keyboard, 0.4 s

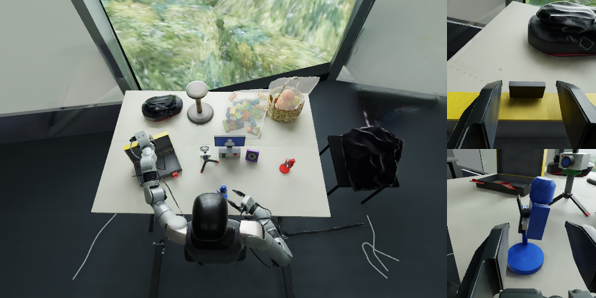R 30 1105 339, -82 2 57, 57 0 82, 46. L -399 1017 616, -36 41 84, 92 -1 40, 44. Camera 1193, 0 88 47, 100 0 0

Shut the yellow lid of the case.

L> d1 s1
